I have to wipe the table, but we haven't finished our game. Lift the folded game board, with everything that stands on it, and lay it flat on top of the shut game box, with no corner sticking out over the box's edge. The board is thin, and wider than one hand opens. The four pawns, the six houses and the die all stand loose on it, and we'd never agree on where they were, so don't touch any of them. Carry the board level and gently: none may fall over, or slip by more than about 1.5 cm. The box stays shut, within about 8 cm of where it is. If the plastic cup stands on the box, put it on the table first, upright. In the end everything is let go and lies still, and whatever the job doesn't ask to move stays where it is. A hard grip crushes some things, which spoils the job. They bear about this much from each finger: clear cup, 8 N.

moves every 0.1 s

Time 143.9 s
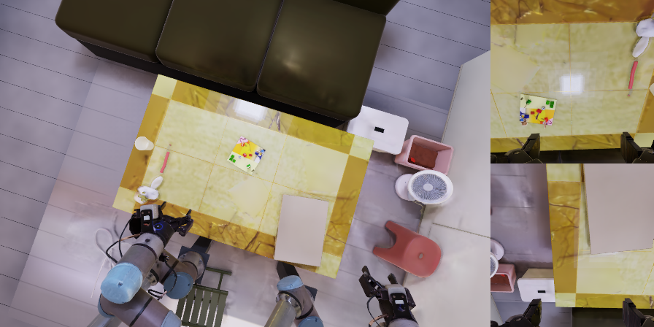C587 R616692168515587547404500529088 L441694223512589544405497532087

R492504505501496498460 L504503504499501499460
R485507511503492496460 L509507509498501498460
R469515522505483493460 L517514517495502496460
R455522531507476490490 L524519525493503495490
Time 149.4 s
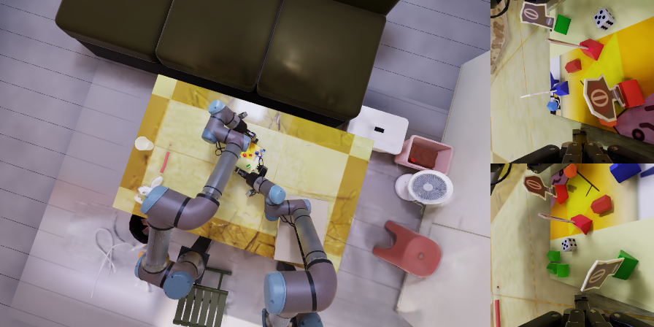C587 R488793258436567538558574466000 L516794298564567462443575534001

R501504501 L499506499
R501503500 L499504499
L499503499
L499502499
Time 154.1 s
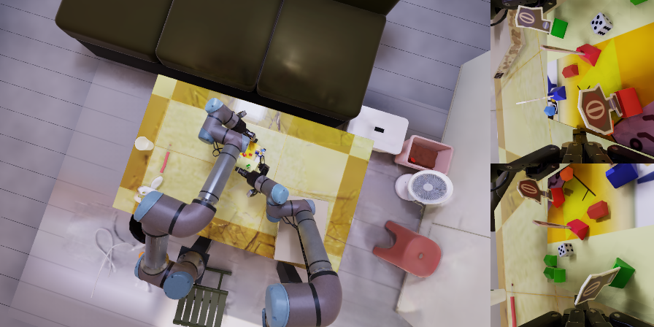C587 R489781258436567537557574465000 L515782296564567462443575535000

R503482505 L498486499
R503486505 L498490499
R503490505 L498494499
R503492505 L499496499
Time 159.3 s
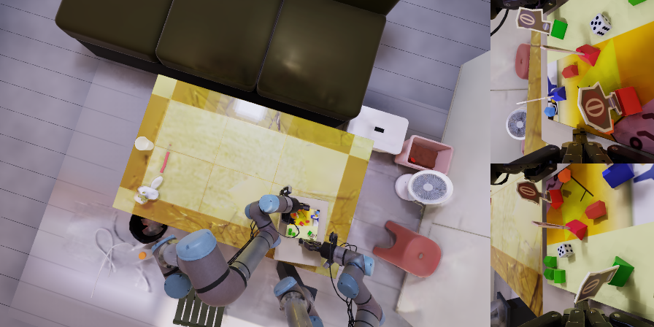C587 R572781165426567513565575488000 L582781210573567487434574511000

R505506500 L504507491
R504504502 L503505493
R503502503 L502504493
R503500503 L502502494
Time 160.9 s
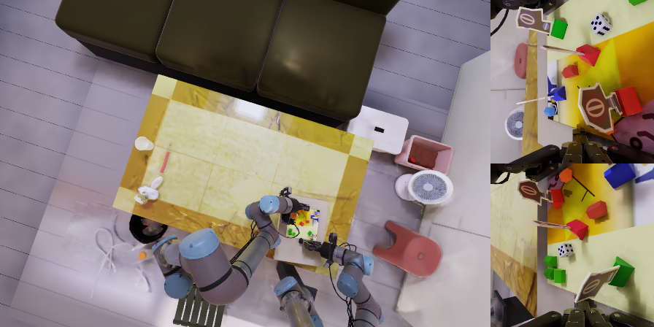C587 R572783164427567512566574489000 L583784209573567488434574511000

R502500501 L502500497
R502500500 L502499498
R501500498 L502499500
R501499495 L502498502
R501498493 L502497505
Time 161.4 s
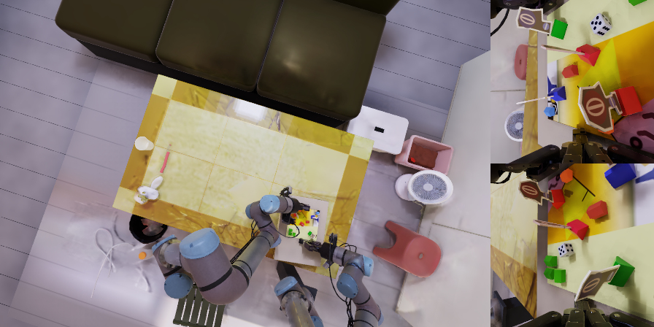C587 R572783164427567513566575489000 L583784209573567487434574511000

R500490490 L503489509
R498482488 L503481512
R498471488 L503470512
R498462489 L503459512
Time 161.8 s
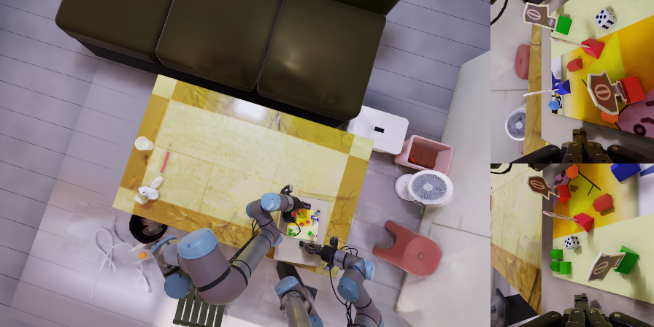C587 R572779161427567513566574489000 L583781212573567486434574511000

R499468492 L503465509
R500476495 L502473506
R500485497 L502482504
R500492499 L501489502
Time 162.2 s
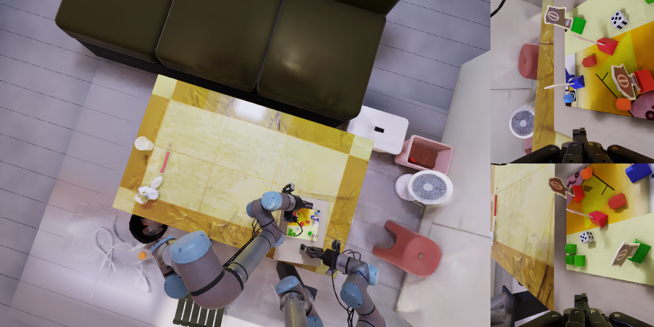C587 R572773160427567513566574489000 L584775213573567486434574511000

R501496500 L501493501
R501498500 L501495501
L501496500
L501497500
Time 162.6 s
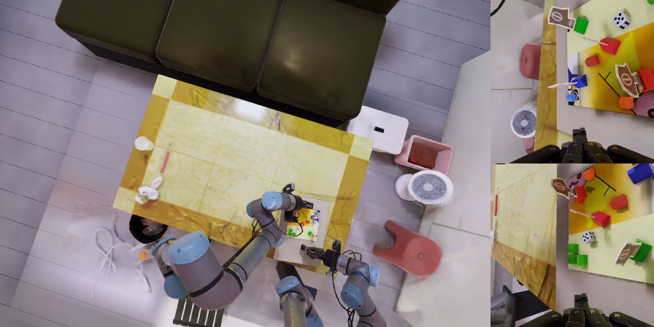C587 R572772160427567513566574489000 L584773213573567486434574511000

hold
hold
hold
R499492498499500500540 L500492502500500500540
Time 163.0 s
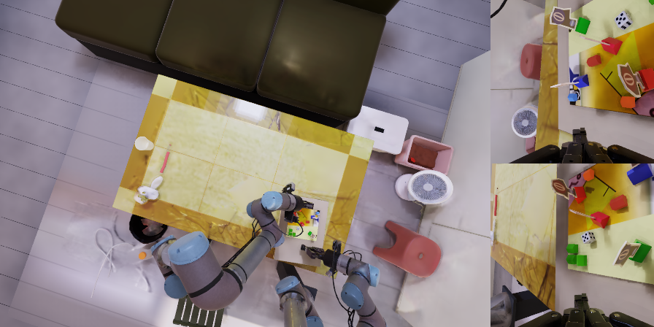C587 R572772160427567513566574489000 L584773213573567486434574511000

R499483495499500500540 L501483505500500500540
R498467491499500501540 L501468509500500500540
R498454487500500500540 L502455513500500500540
R497446485500500500540 L502447515500500500540
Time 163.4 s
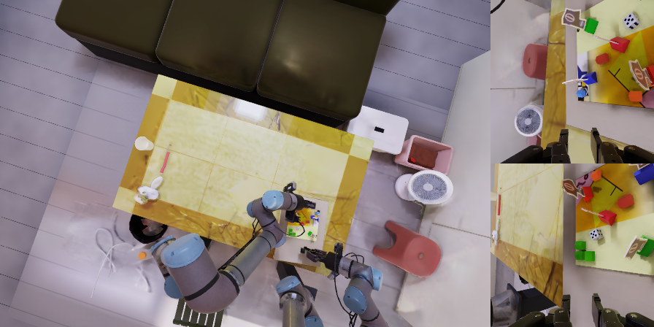C587 R572766158427567513566574489033 L585766215573567486434574511034

R497442484500500500540 L502443516500500500540
R497449486500500500540 L502450514500500500540
R497457488500500500540 L501458512500500500540
R497470492500500500537 L501471508500500500540
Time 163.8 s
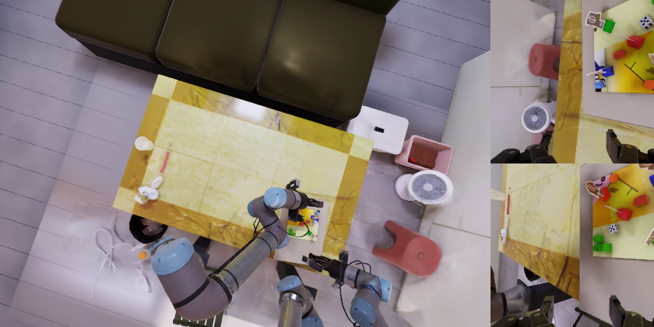C587 R571753155427567513566574489070 L585754219573567486434574511068

R498481495500500500524 L500482505500499500527
R499489497500500500510 L500491503500499500512
R499495498500500500507 L500496501500500500507
R499497499
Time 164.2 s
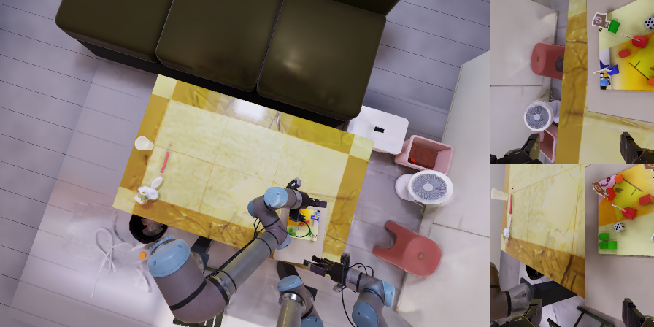C587 R571750154427567513566574489087 L585750219573567486434574511087

hold
hold
hold
hold
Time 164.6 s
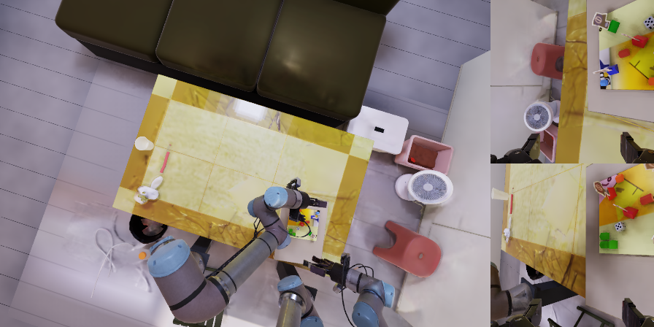C587 R571750153427567513566574489087 L585750220573567486434574511087

hold
hold
hold
hold
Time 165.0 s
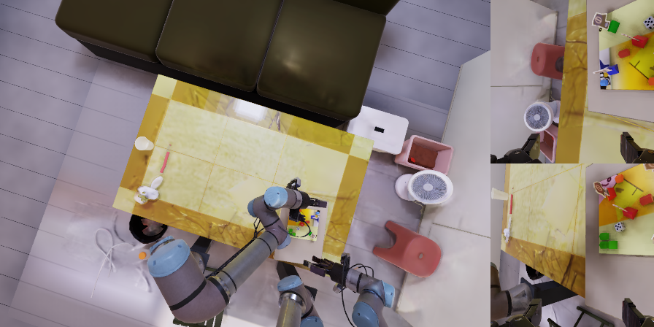C587 R571750154427567513566574489087 L585750220573567486434574511087

hold
hold
hold
hold
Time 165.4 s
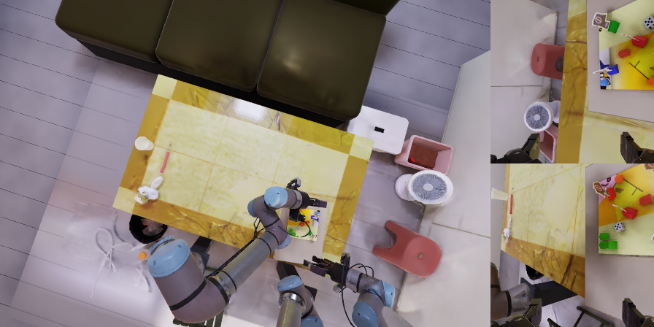C587 R571750154427567513566574489087 L585750220573567486434574511087

hold
hold
hold
hold
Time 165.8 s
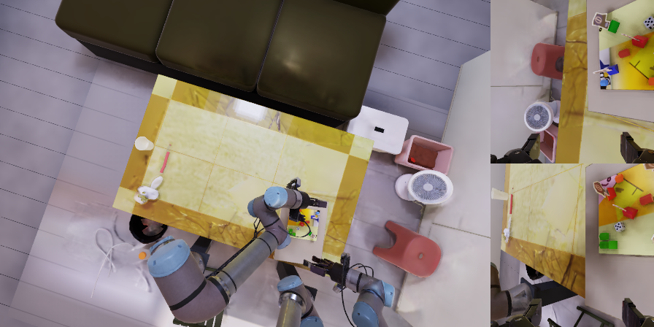C587 R571750154427567513566574489087 L585750220573567486434574511087

done
